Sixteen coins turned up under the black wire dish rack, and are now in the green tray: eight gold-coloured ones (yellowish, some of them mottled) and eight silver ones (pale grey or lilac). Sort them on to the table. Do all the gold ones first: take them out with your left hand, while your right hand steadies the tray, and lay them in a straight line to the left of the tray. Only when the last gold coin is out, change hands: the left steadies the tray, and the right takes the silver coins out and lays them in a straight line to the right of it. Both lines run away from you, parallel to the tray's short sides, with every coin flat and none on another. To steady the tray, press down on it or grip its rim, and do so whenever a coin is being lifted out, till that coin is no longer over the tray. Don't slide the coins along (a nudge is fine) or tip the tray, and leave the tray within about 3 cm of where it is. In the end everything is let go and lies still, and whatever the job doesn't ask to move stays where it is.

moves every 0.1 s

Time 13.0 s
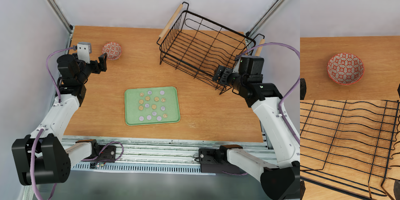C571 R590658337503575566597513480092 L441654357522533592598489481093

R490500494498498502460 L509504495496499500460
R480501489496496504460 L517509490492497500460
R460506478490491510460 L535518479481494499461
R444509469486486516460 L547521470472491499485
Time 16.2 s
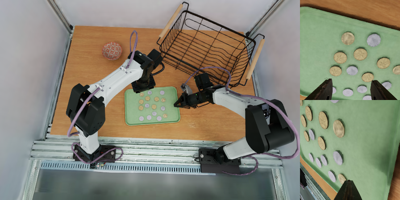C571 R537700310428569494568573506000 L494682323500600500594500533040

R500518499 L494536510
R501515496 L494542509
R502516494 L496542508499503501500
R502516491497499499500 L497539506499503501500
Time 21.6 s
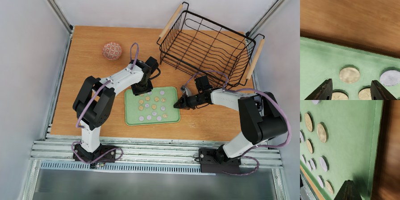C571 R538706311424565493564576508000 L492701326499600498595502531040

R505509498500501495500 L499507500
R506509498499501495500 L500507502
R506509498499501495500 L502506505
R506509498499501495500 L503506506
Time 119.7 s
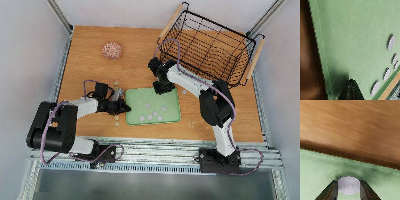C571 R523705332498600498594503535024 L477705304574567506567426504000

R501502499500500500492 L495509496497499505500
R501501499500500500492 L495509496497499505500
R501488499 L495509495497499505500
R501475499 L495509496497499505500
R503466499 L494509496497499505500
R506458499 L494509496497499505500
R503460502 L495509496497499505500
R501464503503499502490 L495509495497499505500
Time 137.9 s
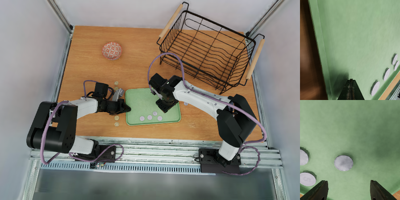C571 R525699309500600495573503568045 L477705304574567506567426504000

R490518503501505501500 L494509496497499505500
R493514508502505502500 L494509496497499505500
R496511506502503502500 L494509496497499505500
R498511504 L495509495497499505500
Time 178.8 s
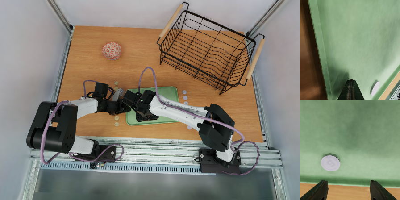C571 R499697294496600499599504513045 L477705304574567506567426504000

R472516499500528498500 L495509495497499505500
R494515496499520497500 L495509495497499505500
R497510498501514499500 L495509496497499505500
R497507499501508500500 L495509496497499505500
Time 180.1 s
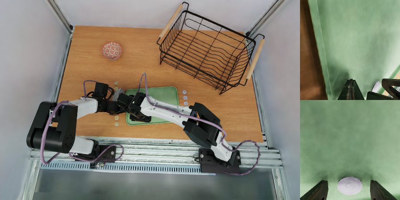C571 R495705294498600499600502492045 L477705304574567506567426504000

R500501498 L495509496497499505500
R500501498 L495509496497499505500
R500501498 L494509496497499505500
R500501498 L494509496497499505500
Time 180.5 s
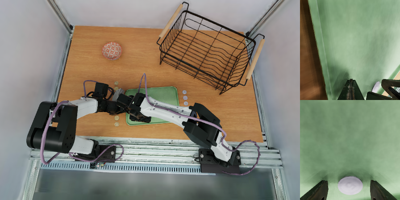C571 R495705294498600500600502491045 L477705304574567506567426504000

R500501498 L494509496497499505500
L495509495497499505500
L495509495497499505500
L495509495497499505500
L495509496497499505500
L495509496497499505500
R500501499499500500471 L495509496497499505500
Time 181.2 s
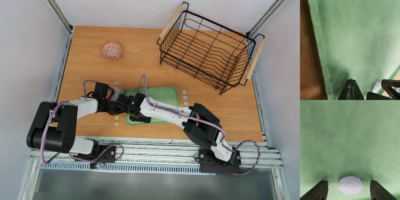C571 R495705294498600501600502491040 L477705304574567506567426504000

R500501499499500500471 L494509496497499505500
R502501499499500499480 L494509496497499505500
R504501500499500499492 L495509496497499505500
R503501499499500499492 L495509495497499505500
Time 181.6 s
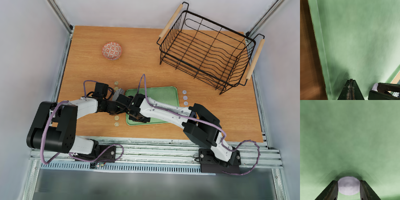C571 R494705294497600501600503491024 L477705304574567506567426504000

R503501499499500499492 L495509495497499505500
R504487500 L495509496497499505500
R504474500 L495509496497499505500
R506465499 L495509496497499505500
R506458500 L494509496497499505500
R498460505502500504490 L494509496497499505500
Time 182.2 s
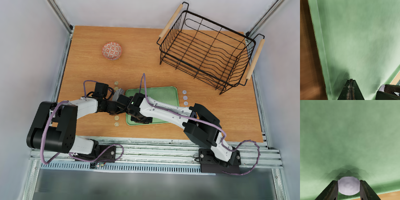C571 R498703291505600496600495491024 L477705304574567506567426504000

R493463507503500506490 L495509496497499505500
R489465509504500508490 L495509495497499505500
R486466509505500509490 L495509495497499505500
R486468509505500509490 L494509496497499505500
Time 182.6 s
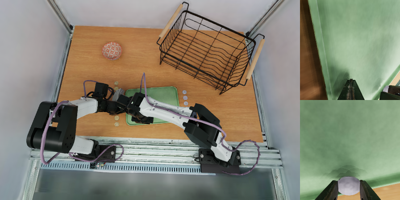C571 R500702290507600495599493492024 L477705304574567506567426504000

R486468510505500510490 L495509496497499505500
R487470509505500509490 L495509496497499505500
R491478507504500507490 L495509495497499505500
R495490503502500503490 L494509496497499505500
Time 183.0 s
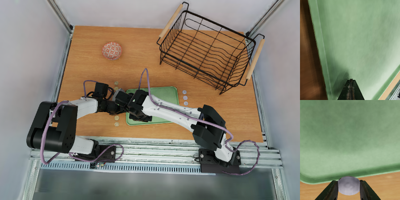C571 R496693292498600500600502491024 L477705304574567506567426504000

R500502502 L494509496497499505500
R502507500 L495509496497499505500
R502507500 L495509495497499505500
R501507500 L495509495497499505500
R501507500 L495509496497499505500
R501507501 L495509496497499505500
R501507500 L495509496497499505500
R501506501 L494509496497499505500
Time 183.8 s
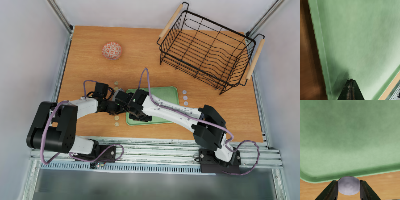C571 R496694292498600500600502491024 L477705304574567506567426504000

R501504500 L494509496497499505500
L494509496497499505500
L495509495497499505500
L495509495497499505500
R519499495500495501490 L495509495497499505500
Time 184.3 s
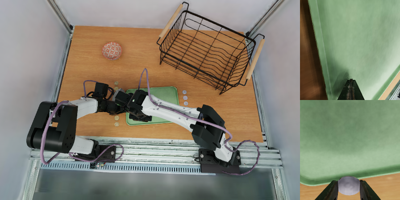C571 R496695292499600499600501492024 L477705304574567506567426504000

R539498491500490501490 L495509495497499505500
R566497483500484500490 L495509496497499505500
R577486483501481504490 L495509496497499505500
R578481486503478508490 L494509496497499505500
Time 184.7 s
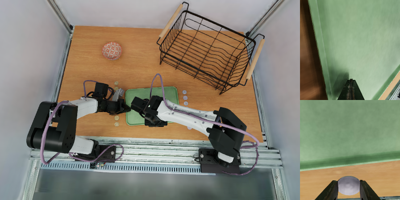C571 R518696285505600496600496505024 L477705304574567506567426504000

R579485486503476508490 L494509496497499505500
R579492484502475506490 L495509496497499505500
R581497482502474504490 L495509495497499505500
R576509483501473503490 L495509495497499505500
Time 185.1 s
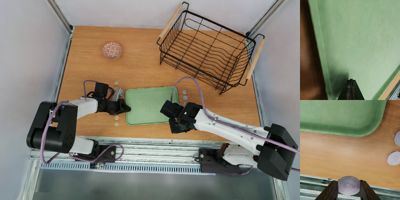C571 R544692280500600497597501525024 L477705304574567506567426504000

R571519483501473503490 L495509496497499505500
R547531489501474502490 L495509496497499505500
R524538493500476501490 L495509496497499505500
R504532499501482502490 L494509496497499505500
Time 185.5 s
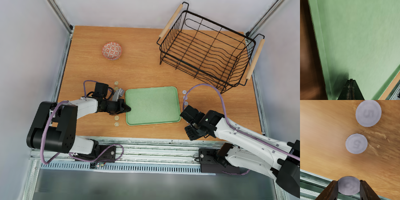C571 R559699276501600496589501545024 L477705304574567506567426504000

R497525502501488503490 L494509496497499505500
R496517502502494503490 L495509496497499505500
R498513501501497503490 L495509495497499505500
R500511499 L495509495497499505500
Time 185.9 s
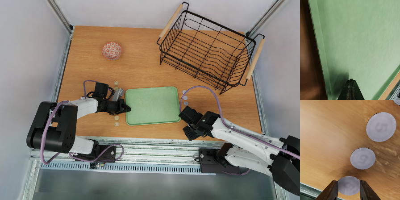C571 R558703277499600498586502551024 L477705304574567506567426504000

R502510497 L494509496497499505500
R503508496 L495509496497499505500
R504508496 L495509496497499505500
R504507495 L495509495497499505500
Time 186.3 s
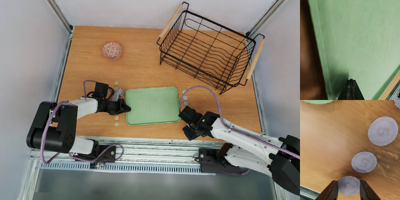C571 R557703277498600498585503552024 L477705304574567506567426504000

R504507495 L494509496497499505500
R504506495 L494509496497499505500
R501503498 L495509496497499505500
L495509495497499505500
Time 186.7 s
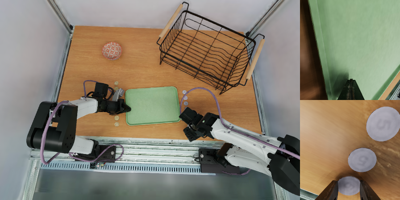C571 R559705276499600498586502552024 L477705304574567506567426504000

L495509495497499505500
L495509496497499505500
L495509496497499505500
L495509496497499505500
R500501499 L494509496497499505500
R500503499 L494509496497499505500
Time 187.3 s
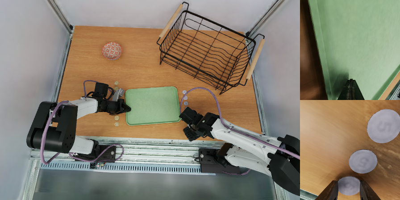C571 R558705277498600498586503552024 L477705304574567506567426504000

R500503499500500500514 L495509496497499505500
R500502499500500500513 L495509495497499505500
R500501500500500499511 L498500498497499505500
L500491500497499505500
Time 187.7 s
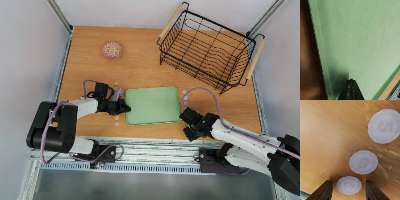C571 R559706276498600498585503552036 L477705304573568506567426504000

R500486500 L502478501497499505500
R500472500 L504465501498499504500
R504453502500505500500 L500451503499500510500
R506437505501511501500 L497440506500501516500
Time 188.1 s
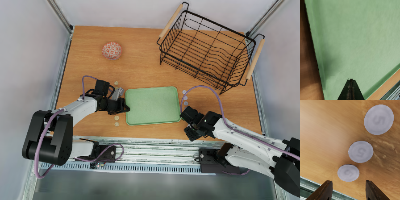C571 R559699277498600498586503551036 L476699303566575504575434506000

R529433510501516501500 L475438507499502522540
R553436511499519498500 L453444501496502526540
R571446510497520497500 L432456494494503529530
R573452508496516496500 L421463489493504531500
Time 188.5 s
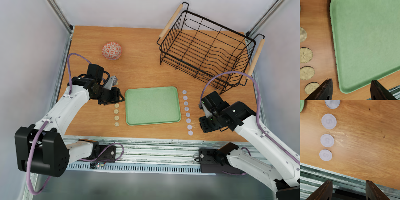C571 R573681283495600501596505527036 L463683309544589506589455504040

R556464503496512497500 L425467487493506531500
R540472500496509498500 L432469488494508530500
R520482497497503499500 L447475490494508530500
R509487497 L459480492495508530500
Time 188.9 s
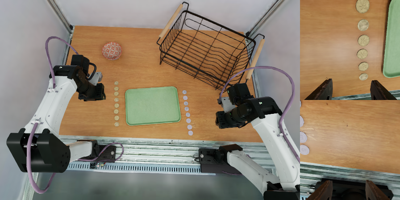C571 R585675284496600498599504514036 L443675309515599501599485501040

R503491498 L476486494496506522500
R501492500 L487489497498504513500
R501492502 L495490499500502505500
R501492502 L499490502
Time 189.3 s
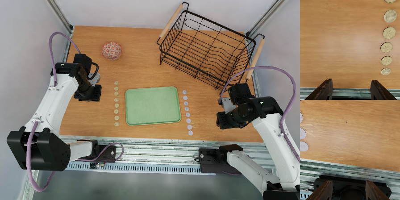C571 R586674283496600497599504515036 L437674307499600497600501497040

R500493502 L502490504
R500496501 L503490504503500499500
L503491504503500498500
L503494502
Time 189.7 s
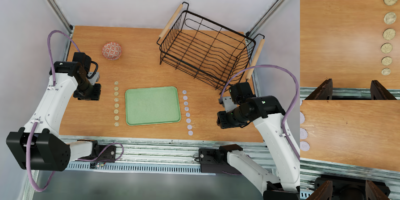C571 R586673283496600498599504515036 L437673308499600498600501497040

L503496501
L503497500
L503498500
L502498500
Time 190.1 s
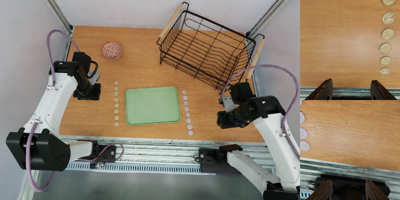C571 R586673283496600498599504515036 L438672308500600498600500497040

L502498501
L501499500
hold
hold
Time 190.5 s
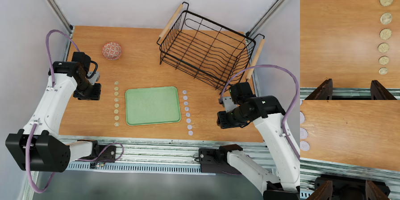C571 R586673283496600498599504515036 L438672308500600499600500497040

hold
hold
hold
hold
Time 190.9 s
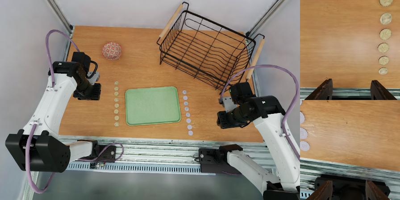C571 R586673283496600498599504515036 L438672308501600499600499497040

hold
hold
hold
hold
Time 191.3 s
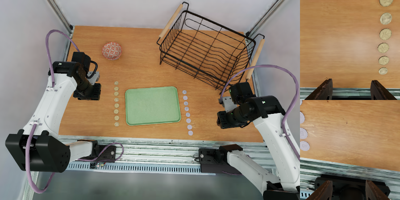C571 R586673283496600498599504515036 L438672308501600499600499497040

hold
hold
hold
hold
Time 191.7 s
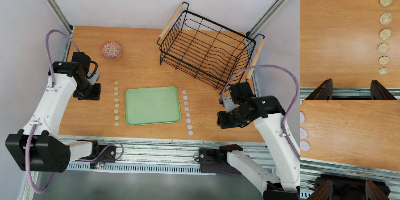C571 R586673283496600498599504515036 L438672308501600499600499497040

done
